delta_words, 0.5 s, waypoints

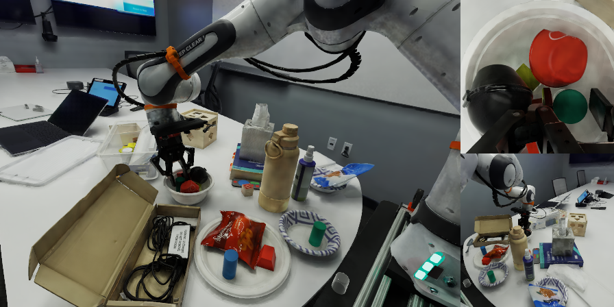R -125 386 579, 29 92 -28, -80 7 -59, 40. Camera 444, 3 44 90, 100 -8 0

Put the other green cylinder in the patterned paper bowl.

R down 1 away 1 ccw 1 tipleft 2 open 1
